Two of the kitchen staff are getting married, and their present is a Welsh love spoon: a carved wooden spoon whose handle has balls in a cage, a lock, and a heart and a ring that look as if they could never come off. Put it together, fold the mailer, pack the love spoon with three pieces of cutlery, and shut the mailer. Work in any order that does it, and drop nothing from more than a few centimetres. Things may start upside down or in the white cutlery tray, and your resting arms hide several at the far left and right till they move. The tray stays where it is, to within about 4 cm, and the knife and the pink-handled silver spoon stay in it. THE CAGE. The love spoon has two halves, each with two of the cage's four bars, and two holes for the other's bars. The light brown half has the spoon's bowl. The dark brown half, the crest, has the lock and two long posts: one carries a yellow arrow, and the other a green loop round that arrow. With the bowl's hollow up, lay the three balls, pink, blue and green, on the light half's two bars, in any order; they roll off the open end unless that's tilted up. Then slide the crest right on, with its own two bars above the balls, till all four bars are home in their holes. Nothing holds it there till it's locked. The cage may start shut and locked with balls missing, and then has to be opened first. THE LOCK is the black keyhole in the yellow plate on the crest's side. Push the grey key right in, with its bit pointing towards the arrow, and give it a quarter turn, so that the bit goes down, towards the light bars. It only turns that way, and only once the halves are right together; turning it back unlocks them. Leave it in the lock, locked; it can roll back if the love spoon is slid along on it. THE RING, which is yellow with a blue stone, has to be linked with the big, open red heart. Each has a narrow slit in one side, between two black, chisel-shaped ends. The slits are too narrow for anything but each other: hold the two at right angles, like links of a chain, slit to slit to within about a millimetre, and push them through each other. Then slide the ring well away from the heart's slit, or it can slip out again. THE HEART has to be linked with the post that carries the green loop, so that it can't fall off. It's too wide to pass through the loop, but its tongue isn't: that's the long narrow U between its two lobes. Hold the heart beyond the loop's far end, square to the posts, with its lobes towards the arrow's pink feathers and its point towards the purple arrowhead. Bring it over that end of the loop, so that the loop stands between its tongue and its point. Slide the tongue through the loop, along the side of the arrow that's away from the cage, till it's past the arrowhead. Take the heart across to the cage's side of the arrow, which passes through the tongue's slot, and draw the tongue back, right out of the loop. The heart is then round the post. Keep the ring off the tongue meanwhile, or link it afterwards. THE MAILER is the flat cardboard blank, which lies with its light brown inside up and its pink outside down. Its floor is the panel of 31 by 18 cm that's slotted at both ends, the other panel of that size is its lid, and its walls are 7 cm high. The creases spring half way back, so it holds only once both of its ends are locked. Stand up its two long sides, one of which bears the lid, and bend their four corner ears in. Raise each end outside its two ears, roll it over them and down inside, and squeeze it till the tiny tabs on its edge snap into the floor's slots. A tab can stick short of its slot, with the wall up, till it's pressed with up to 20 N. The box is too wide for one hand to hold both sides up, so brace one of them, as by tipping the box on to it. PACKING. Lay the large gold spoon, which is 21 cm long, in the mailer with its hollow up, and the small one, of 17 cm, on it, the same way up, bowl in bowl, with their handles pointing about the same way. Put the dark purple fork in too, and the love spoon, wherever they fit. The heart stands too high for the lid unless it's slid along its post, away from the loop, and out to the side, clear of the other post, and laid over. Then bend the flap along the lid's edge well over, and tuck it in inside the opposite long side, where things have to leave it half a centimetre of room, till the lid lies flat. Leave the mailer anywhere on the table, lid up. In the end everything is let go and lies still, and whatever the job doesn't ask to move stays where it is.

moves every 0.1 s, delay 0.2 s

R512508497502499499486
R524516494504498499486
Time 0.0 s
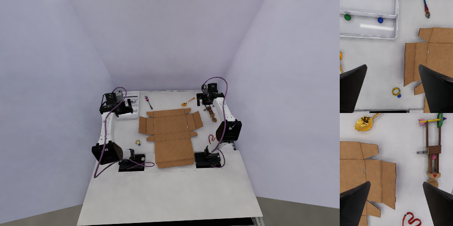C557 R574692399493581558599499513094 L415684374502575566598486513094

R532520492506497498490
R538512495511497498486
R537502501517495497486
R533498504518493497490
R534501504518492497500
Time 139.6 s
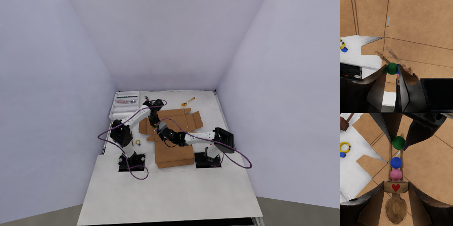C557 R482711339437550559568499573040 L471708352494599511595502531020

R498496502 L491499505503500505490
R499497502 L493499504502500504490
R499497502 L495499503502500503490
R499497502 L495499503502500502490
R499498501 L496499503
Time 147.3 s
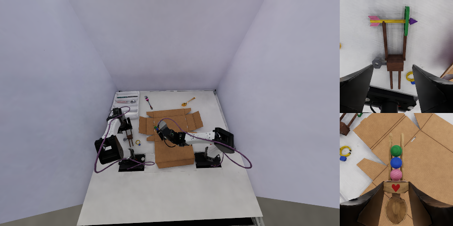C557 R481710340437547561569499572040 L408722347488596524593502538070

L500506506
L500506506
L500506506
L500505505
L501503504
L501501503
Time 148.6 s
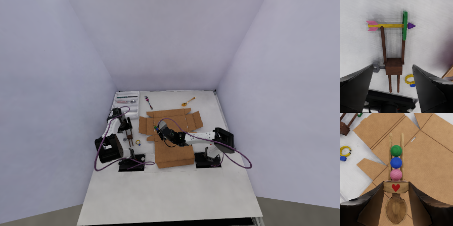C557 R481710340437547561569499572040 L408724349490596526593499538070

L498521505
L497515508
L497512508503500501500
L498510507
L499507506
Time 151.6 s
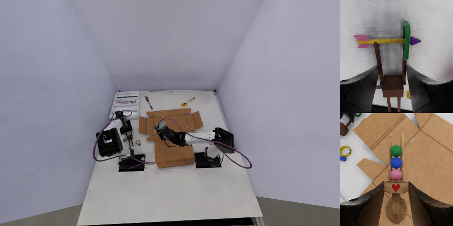C557 R481710340437547561569499572040 L408734350491597524593499538048

L541443518499486503490
L543448515498481503490
L541452514498479504490
L540456515499477504490
L540457516501476505490
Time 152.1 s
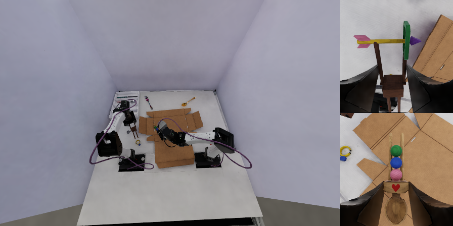C557 R481710340437547561569499572040 L421713361487595529590499543048

L537462515504477505490
L533466514505478506490
L526471512505480506490
L513478507504484505490
L512485504504486505490
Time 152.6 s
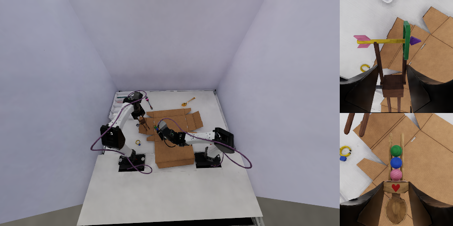C557 R481710340437547561569499572040 L439700371480593529581499558048

L512490500504488504490
L515491503505490504490
L515491504506492504490
L509494502505493504490
L504495500504494504490
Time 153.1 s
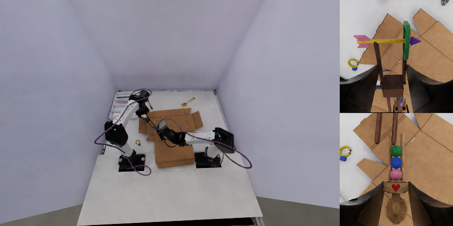C557 R481710340437547561569499572040 L446699373475592529574499567048

L501497498503495503490
L501500497503496503490
L501502496502497503490
L501504496502497503490
L501502497503498503490
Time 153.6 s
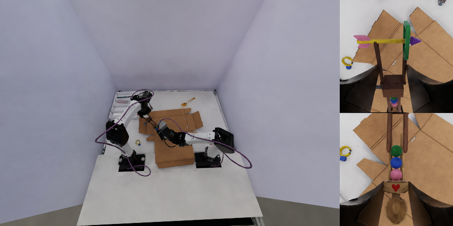C557 R481710340437547561569499572040 L449700373473592530572498569048

L500499499503498503490
L499497499504498503490
L499494500504498503490
L498494500504498503490
L498493500504498503490
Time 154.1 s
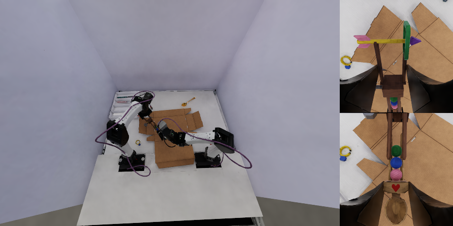C557 R481710340437547561569499572040 L450702372473592529572499570048

L498493500503498503490
L498493500503498503490
L497493499503498503490
L498493499503498503490
L498493499503498503490
L498493499503498503490
L497493499503498503490
L497493499503498503490
L498493499503498503490
L497493499502499502490
L498493499502499502490
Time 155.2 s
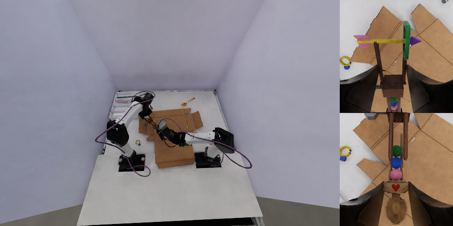C557 R481710340437547561569499572040 L450702372472591530571499570048

L497494499502499502490
L498494499502499502490
L498494499502499502490
L498493499502499502490
L497493499502499502490
L497494499502499502490
L498494499502499502490
L498494499
L498493499502499502490
R500499502500501501490 L501495498
R500498503501502501490 L504497498502501502490
R501497504502503501490 L506498498502501502490
R501497505502503501490 L505499499502501502490
R501495506502503501490 L505498499503500503490
R501494506503504502490 L505498499503500504490
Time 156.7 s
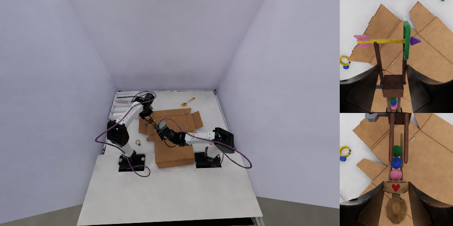C557 R482709340437547562569499572040 L451702372472591531572499569048

R501493507503504502490 L506497498504500504490
R500494507503504502490 L504498499503500504490
R499494505502503503490 L500498500503499503490
R498494504502502503490 L497498501502498503490
R498494504502502503490 L497498501502498503490
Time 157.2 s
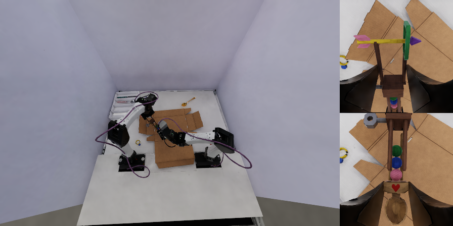C557 R482709341439547564571497570040 L454702371472590533574499567048

R498494504502502503490 L497498500502498502490
R498495504502502502490 L497498500502499502490
R498495503502501502490 L497498500501499502490
R498495503501501502490 L497498500501499502490
R498495503501501503490 L497497500502499502490
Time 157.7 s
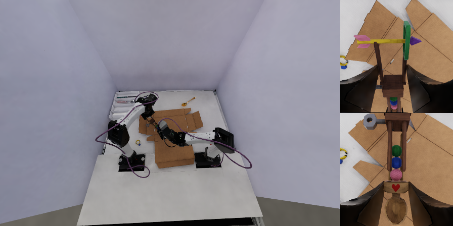C557 R482709341439546564572497570040 L454702371471590533574499568048

R498495503501501503490 L497497500502499502490
R498495503501501502490 L497497500502499502490
R498495502 L497497500501499502490
R498495502 L497497500
R498495503501501502490 L498497500
R498495503501501502490 L498497500
R498495503501501502490 L498497500
R498495503 L498497500
R498495503501501502490 L498497500
R498495502 L498498500
R497495502 L499498499
R498496502 L500498499
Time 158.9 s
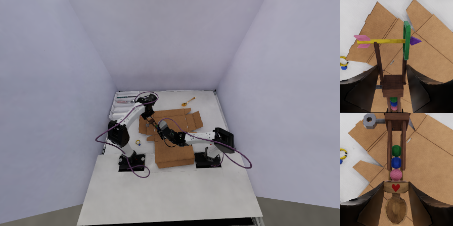C557 R482709341439546564572497570040 L454702371470589534573499568048

R498496502 L500498499
R498496502 L500498499
R498496501 L500498499
R498496502 L500498499
R498496502 L500498499
R498496502 L500498499
R498496502 L500498499
R498496502
R498496502 L501498501
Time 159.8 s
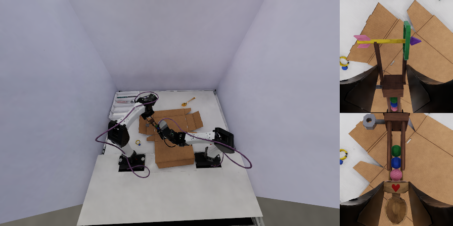C557 R482709342439546565572497570040 L453702371469589534573500568048

R498497501 L501498501
R498497501 L501498501
R498497501 L501498502
R499497502 L501498502
R499497501 L501498502
R499497501 L501498502
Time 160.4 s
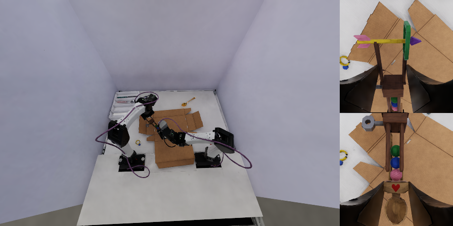C557 R482708342439545565572497569040 L453702371469589533573500568048

R498497501 L501498502
R499498501 L501498502
R499498501
R499498501
R499498501
R499498501
R499498501
R499498501
R499498501
R499498500
R498498500
R499498500
R499498501
R499498501
R499498500
R498497500
R498497501501500502490
R498497501
R498497501
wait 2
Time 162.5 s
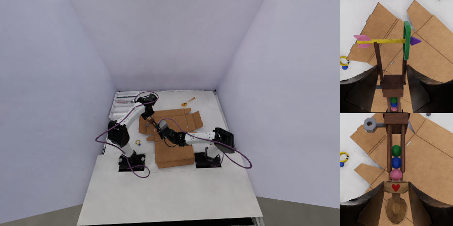C557 R482708342438544565572498569040 L454702371469589534573499568048

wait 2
R502502500
R502503500499500498490
R502503499
R502503499
R502503499
R502503499
R502503498
R502503498
R502503499
R502503499
R502503499
R502503499
R502503499
R502503499
R502503499
R502503499
R502503498
R501502499
hold
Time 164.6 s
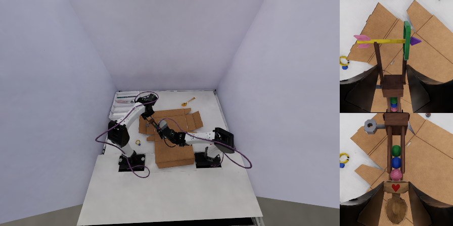C557 R482707342438544565572498569040 L454702371469589534573499568048

hold
hold
hold
hold
hold
